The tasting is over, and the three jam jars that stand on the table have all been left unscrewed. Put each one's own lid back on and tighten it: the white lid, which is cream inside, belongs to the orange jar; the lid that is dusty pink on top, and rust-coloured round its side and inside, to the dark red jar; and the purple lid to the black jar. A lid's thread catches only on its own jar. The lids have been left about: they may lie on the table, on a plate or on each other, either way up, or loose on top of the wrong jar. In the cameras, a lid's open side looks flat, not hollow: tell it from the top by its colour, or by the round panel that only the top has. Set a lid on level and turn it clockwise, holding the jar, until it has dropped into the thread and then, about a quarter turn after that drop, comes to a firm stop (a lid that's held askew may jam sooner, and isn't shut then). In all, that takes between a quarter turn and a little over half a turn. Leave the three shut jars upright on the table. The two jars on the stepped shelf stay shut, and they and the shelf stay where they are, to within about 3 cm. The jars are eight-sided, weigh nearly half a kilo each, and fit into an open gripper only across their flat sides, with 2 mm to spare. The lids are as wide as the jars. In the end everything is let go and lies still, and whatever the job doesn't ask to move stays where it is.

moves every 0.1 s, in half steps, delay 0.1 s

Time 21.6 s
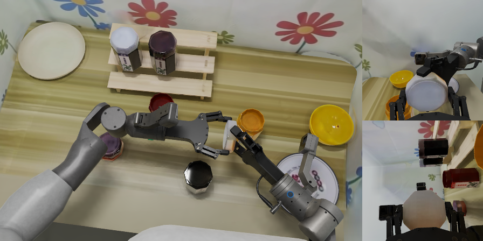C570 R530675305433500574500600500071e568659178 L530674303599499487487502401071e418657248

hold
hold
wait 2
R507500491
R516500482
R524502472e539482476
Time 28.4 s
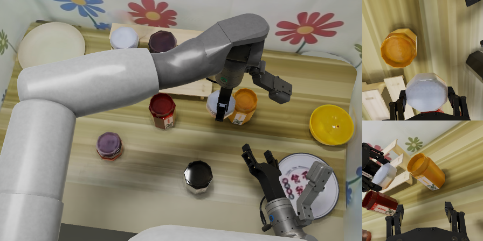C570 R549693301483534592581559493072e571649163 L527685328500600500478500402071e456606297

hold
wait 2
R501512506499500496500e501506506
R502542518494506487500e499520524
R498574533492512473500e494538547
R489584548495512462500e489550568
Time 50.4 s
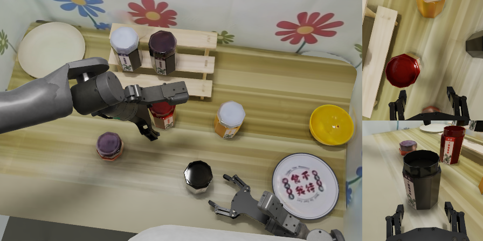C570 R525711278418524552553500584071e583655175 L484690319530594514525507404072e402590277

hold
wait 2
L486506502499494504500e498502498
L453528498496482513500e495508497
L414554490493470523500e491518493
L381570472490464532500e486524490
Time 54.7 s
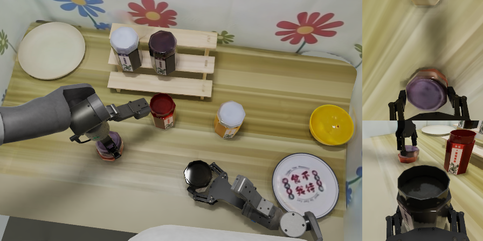C570 R511712287417524550552500585071e577661183 L452715311498600504554504416073e402597278

R500500500500500500488 L500500500500500500500
R500500500500500500488 L500500500500500500500
hold
hold
hold
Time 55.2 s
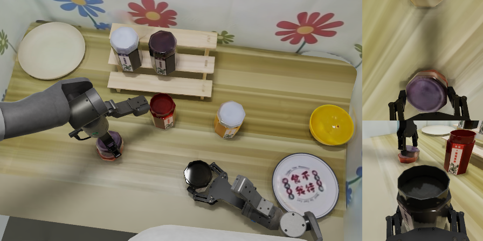C570 R511712287417524550552500585071e577661183 L452715312499600502554502416073e403597278

hold
R498502498
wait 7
L500502498498500500500
L500502498496500499500
L497504496
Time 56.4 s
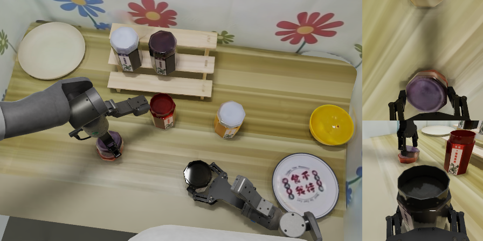C570 R511712287417524551552500585071e577661183 L452715312500600500554500416073e403597279

L497506494
L497508492
L497510490
L497508490
L497508490e495512495
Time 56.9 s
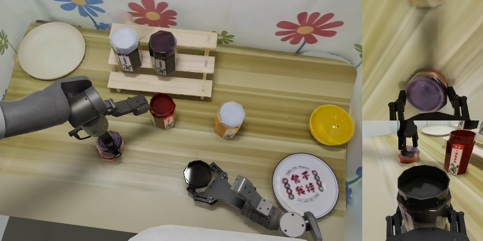C570 R511712287417524551552500585071e577661183 L452715312500600501554500416073e403597278

L497508490e495512497
L497508490
L500500500500500500500
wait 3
L500488498
L500474498
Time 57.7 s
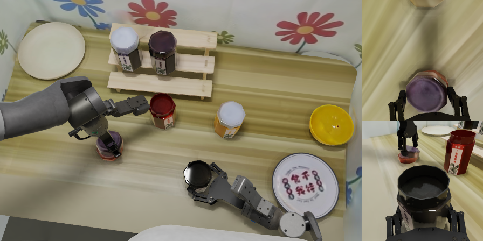C570 R511712287417524551552500585071e577661183 L452715311500600501554500416073e402597277

L503456492509500507500
L508446483520500513500
L512466484513502506500
L507488495
L501496504
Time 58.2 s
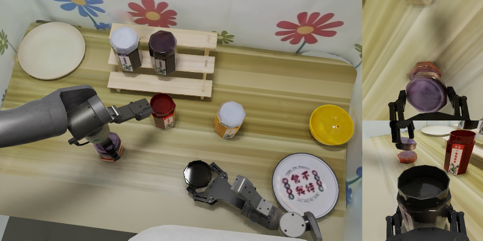C570 R511712287417524551552500585071e577661183 L452707309494599508554510416073e399596275

hold
hold
hold
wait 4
L496508499495500497500
L494514497491500495500
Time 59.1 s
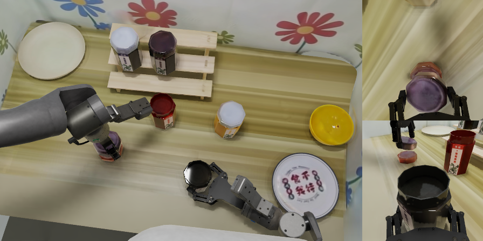C570 R511712287417524551552500585071e577661183 L453707309496600507553508416073e399596275

L490518499491500495500
L492516499491500495500
L492514497491498495500
L494512499495500497500
L496512501
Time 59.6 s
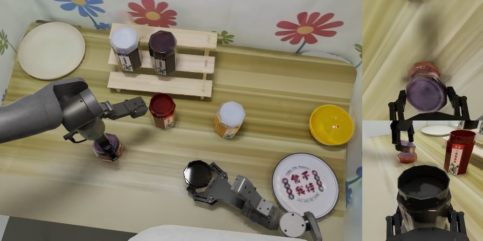C570 R511712287417524551552500585071e577661183 L451710308500600501554501416073e399596274

L498512498
L499514496
L500510498
L498510498
L500510498
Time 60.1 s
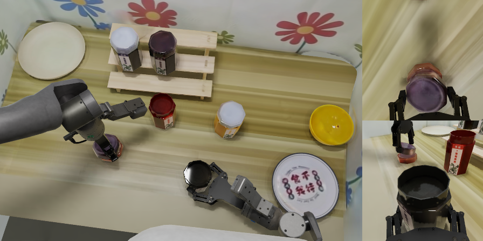C570 R511712287417524551552500585071e577661183 L451712309500600501554500416073e399597275

L499510496
L500510498
L500512498
L500514498
L500500500
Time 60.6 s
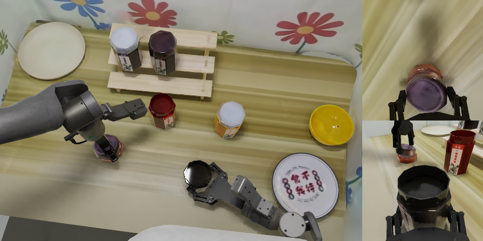C570 R511712287417524551552500585071e577661183 L451713308500600500554500416073e400597275

L500500500
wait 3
L500504498
L500506498
L497508496
L497508496
L497508494
L499510494
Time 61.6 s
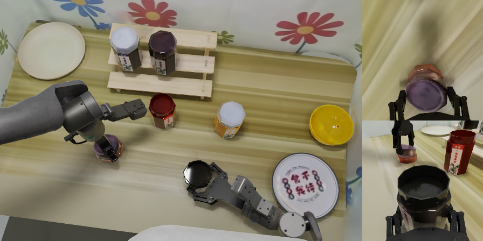C570 R511712287417524551552500585071e577661183 L451714308500600501554500416073e400597275

L499510494
L499510494
L499508494
L497508494
L497508494
L497508494
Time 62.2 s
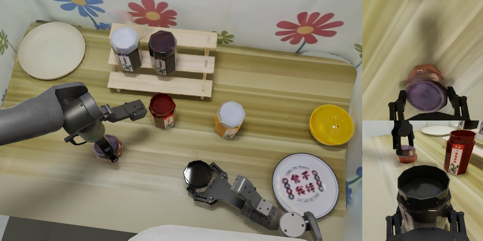C570 R511712287417524551552500585071e577661183 L451714308500600501554501416073e400598275

L497506494
L497506494
L497506496
L497506496
L497506496
L497504496
L497506496
L499508496
L500510498
L500510498
L500508500
L500506500
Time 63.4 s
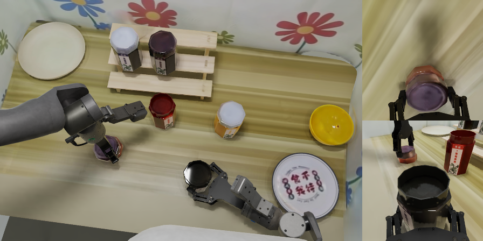C570 R511712287417524551552500585071e577661183 L450716308500600501554500416073e400598276

hold
hold
hold
hold
L500502500500500500485
L500500500500500500485
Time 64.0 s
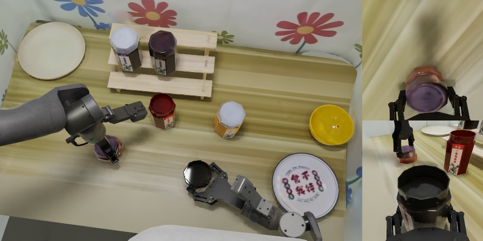C570 R511712287417524551552500585071e577661183 L450717308500600500554500416071e400598276

L500500500500500500487
L500500500500500500487
L500500500500500500487
L500470500
L500440500
L503454506
L505482505
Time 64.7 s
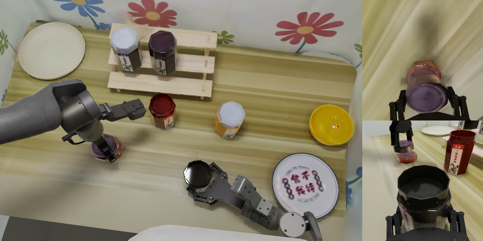C570 R511712287417524551552500585071e576661183 L450710308500600500554500416071e399596274

L502496500
hold
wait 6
R492494499
R484486498
R457486496
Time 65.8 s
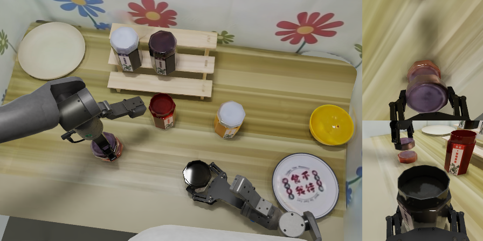C570 R509712287417525550552500585071e575661183 L451709308500600500554500416071e398595274

R435490497
R435490497
R447490499
R458490502
R464490501e501502506
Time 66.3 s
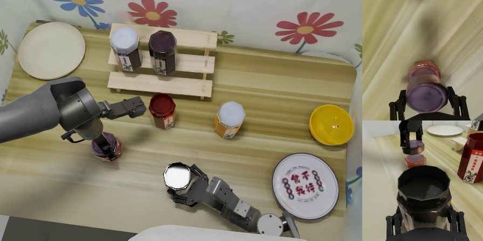C570 R496712286417525550552500586071e571661183 L451709308500600500554500416071e398595274

R470490502e509502507
R476492503
R482492504
R485492506
R487494506
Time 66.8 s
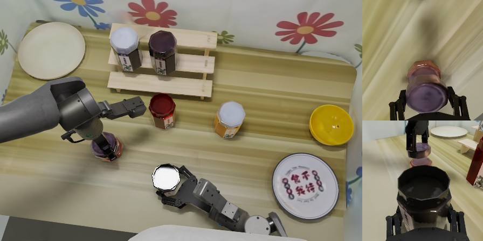C570 R490712285417525550552501586070e570662184 L451709308500600500554500416071e398595274

R489498506e512502511
R489502506e514504512
R492502503
hold
hold
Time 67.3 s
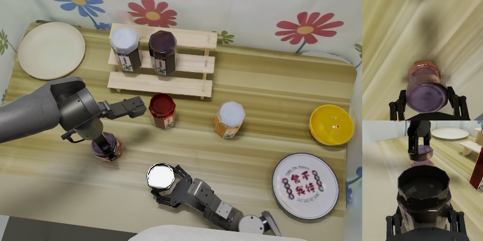C570 R487712286417524550552500585070e571662185 L451709308500600500554500416071e399595274

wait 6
L518488500502504500490e507492507
L560460494504512497490e521472521
L598428480505522495490e541444535
L602410466508528499490e554420537
L574412453509528507490e558410528
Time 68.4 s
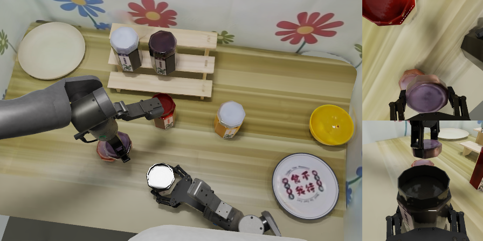C570 R487712286417524550552500585070e571662185 L464699305502600502546501411071e403588278

L540430452508524511490e553416515
L516456468505516509490e535442505
L503482490503508506490e514476502
hold
hold
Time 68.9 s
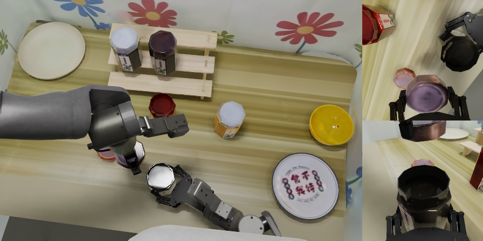C570 R487712286417524550552500585070e571662185 L472687296497600506533507406071e413574282

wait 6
L516500484498502498490e505506505
L549496447494506497490e517518520
L573492415487512496490e528530528
L560492423489514495490e524528525
L529496464495506497490e510514511
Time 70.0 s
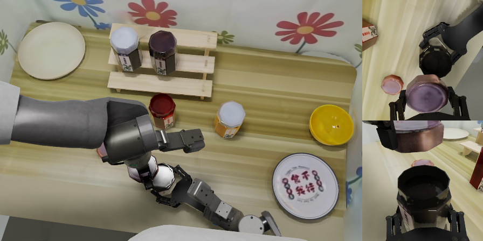C570 R487712286417524550552500585070e571662185 L483686284499600501527501404071e416577285

L507498489
hold
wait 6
L506506501
L513510504
L515514504500502500490
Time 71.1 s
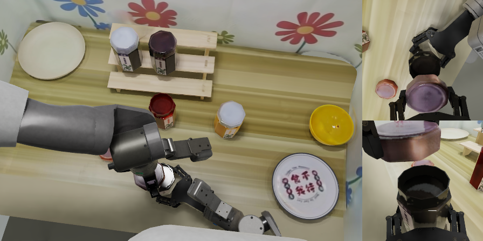C570 R487712286417524550552500585070e571662185 L484686283500600500527500404071e418579287

L515514504e528492512
L514514502e532490512
L511514507
L513514506500502500490
L513514504
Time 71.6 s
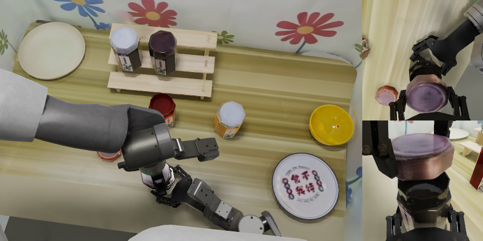C570 R487712286417524550552500585070e571662185 L488689284500600500526500403071e424579289

L510516501
L506518501e517504508
L502518500e515504508
L498512500
L500510500
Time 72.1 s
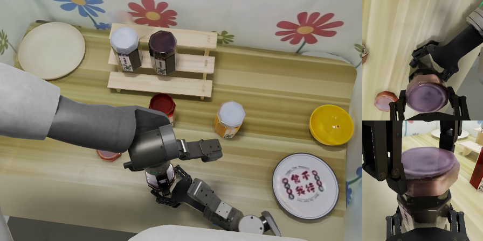C570 R487712286417524550552500585070e571662185 L490693285501600500526500403071e427580291

L500510500
L500512500
L498512500
L500510500
L500508500
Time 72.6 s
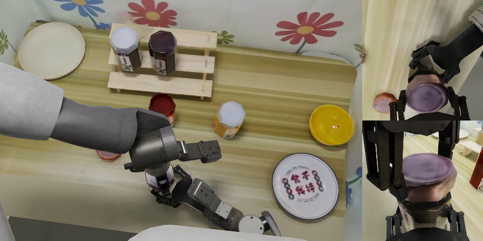C570 R487712286417524550552500585070e571662185 L489695285500600500526500403071e427581292

L502510500
L502510502
L502510502
L500508500
L500508500
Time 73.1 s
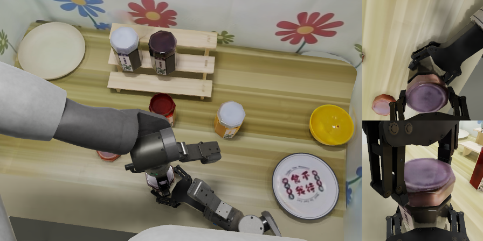C570 R487712286417524550552500585070e571662185 L489697285500600500526500403071e428583292

L500508500
L502508500
L502510502e498518502
L500500500
hold
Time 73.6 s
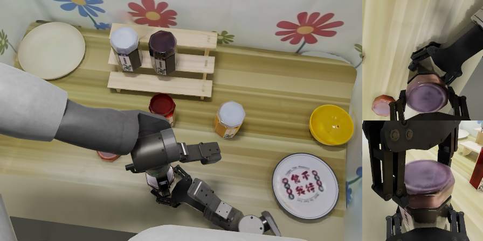C570 R487712286417524550552500585070e571662185 L489697285500600500525500403071e427584292

hold
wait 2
L500502500500518500490
L500502500500534500490
L500500500500538500490
L500500500500538500490
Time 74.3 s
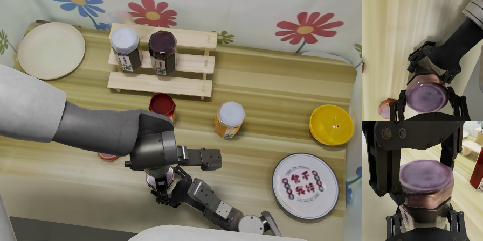C570 R487712286417524550552500585070e571662185 L489698284500600500505500400071e428584292

L500500500500538502490e523472503
L500500500500540502490e529464502
L500498500500540500490
L500498500500540500490
L500502500500540500490
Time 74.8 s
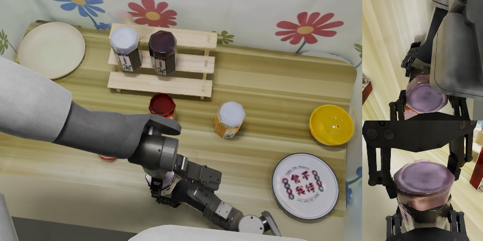C570 R487712286417524550552500585070e571662185 L489698284500600499473500404071e431579292

L500502502500540500490
L500500502502540500490e508492499
L500502502502540500490e500500500
L500506500500538500490
L500504502500538500490
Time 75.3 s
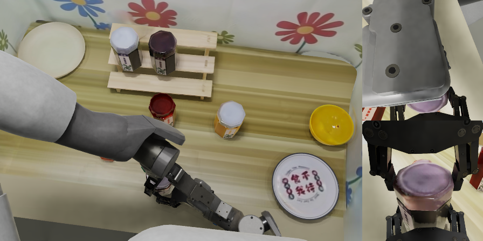C570 R487712286417524550552500585070e571662185 L489699284500600499437500422071e435575292

L500500502500540500490e504494499
L500498502502540500490e496500499
L500498502500536500490
L500498502500538500490
L501502504502540500490e496504501
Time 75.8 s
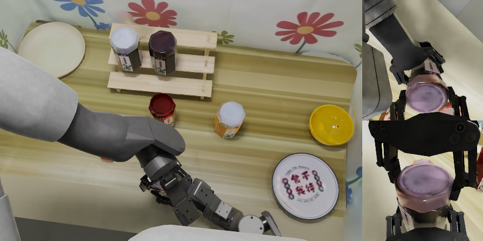C570 R487712286417524550552500585070e571662185 L489699283500600499413499450071e437572292

L501502504502540500490e488512502
L502502502500538500490
L500498502500538500490
L501496504502542500490
L501500504502544500490e486512500
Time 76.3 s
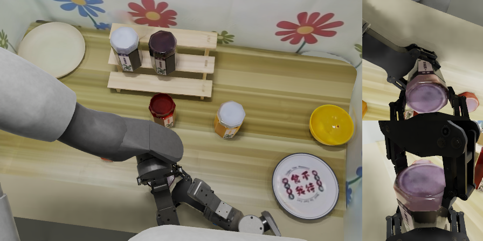C570 R487712286417524550552500585070e571662186 L489699283499600499401499485071e436572291

L503504504500540500490e474526504
L502506502500536498490
L502506502500538498490
L503502504500542498490
L500500500500500500490
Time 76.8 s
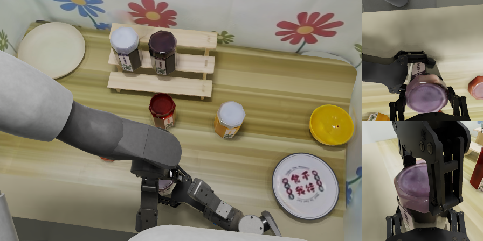C570 R487712286417523550552500586070e571662186 L488699283499600499401499512071e435573291

R504502501 L500500500500500500490
R504502501
hold
hold
L500498500500512500490
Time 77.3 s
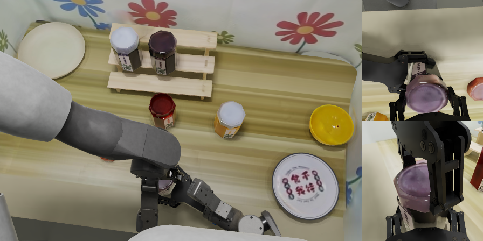C570 R487712285417524550552501586070e571662186 L488699283499600499401499511071e434573291

L500498500500524500490
L498498500500528500490e482516500
R504502501 L498500500500528500490e474524502
R504502499 L500500498500514500490
R502502498 L500500500500500500490
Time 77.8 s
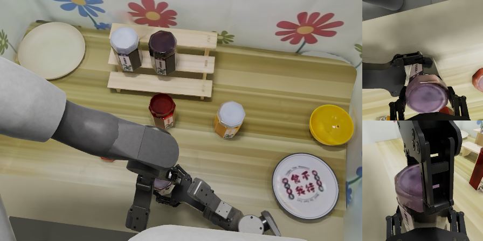C570 R487712286417523551552500585071e571662186 L488699284500600499404500529071e432575291

R502502498 L500500500500500500490
hold
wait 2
L500500500500514500490
L500500500500526500490
L500500500500500500490
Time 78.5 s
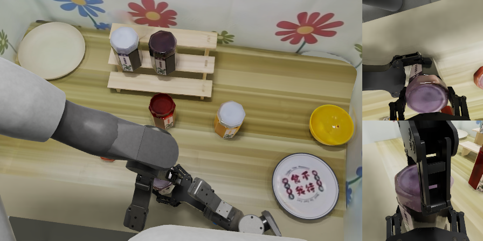C570 R488712286417524551553500585071e571662186 L488699284500600499407500537072e431575291

L500500500500500500490
L500500502500506500490
hold
hold
hold
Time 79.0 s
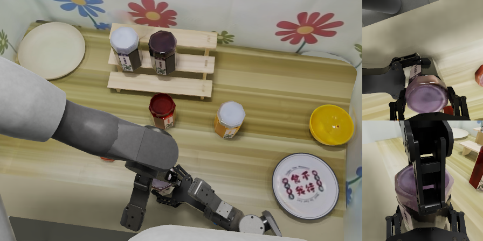C570 R487712286417524550552500585071e571662185 L488699283500600499407500537072e431575291

R500500500500508498514 L500500502500500500514
R500500500500516498500
R503498495500512502500 L500490502e469522496
R507488491 L500482500e457528494
R515488490e525494492 L504478497
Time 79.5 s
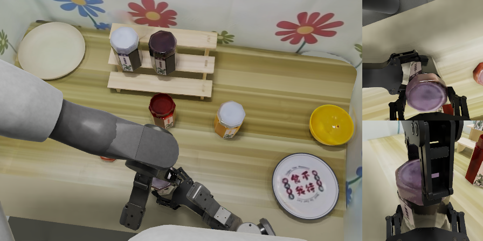C570 R489713285421525556558500581071e570661182 L488697284499600499407499537072e428576290

R520490487e531492492 L503474495
R518490485 L502470500e470508488
R509490493 L500482502e469522492
R511490492 L504486497
R517488490 L501478494
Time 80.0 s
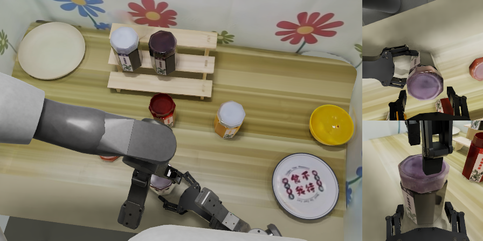C570 R493712282421525556558500581071e575659179 L488691284499600499407500537072e422578288

R522490485 L502472498
R522490485 L502470502e480498489
R515492490 L500480502e483506492
R516492496500502502500 L502486498
R522488497500504502500 L499486494
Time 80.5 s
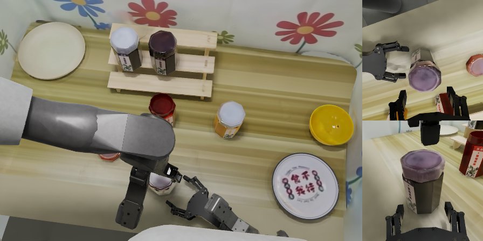C570 R498711278421525556558500581071e578657176 L488685284500600499407500537072e419577287

R528488496 L500484498
R526490496502504502500 L500484500
R519490509 L500490500
R515492522500504502500
R514492530500504500500
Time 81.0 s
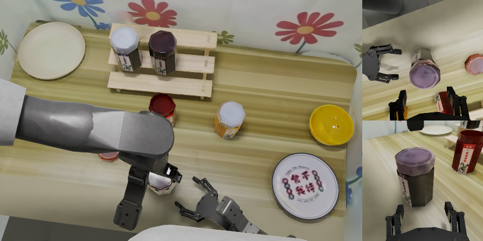C570 R505711278423525559561501579071e580655174 L488682284500600499407500537072e418576285

R515490534502504500500
R508488525
R508490525502504502500
R508492529
R511490535502504502500
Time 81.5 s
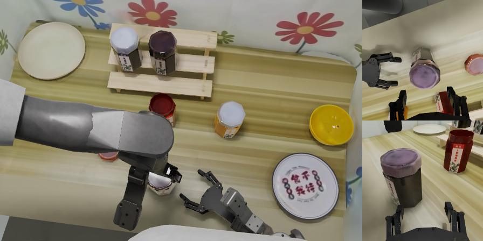C570 R508711284425526561563500578071e581656176 L488682283500600499407500537072e418576285

R511490537
R506490525
R506490525502504502500
R508492525
R508490529
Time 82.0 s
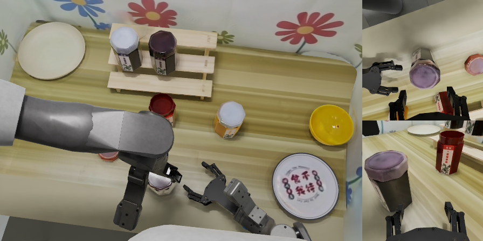C570 R510710288426526562565500576071e580658178 L488682283500600499407500537072e418576285

R508490527502504502500
R505490523
R505492522
R505492520
R502492518
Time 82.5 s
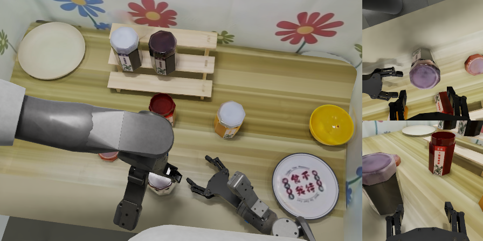C570 R512710292428526564566500575071e580659180 L488682283500600499407500537072e418576285

R502490518502502502500
R503490520
R502490518
R502490518502502502500
R500492516
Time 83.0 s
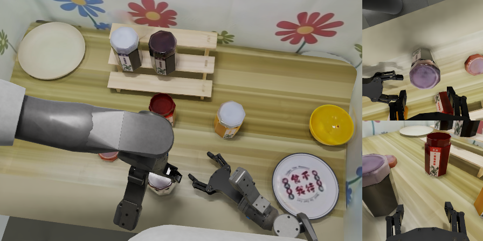C570 R514710295428526565567500574071e580659182 L488682283500600499407500537072e418576285

R500492516501502504500
R502490516
R502490514
R502492514502502502500
R502492514
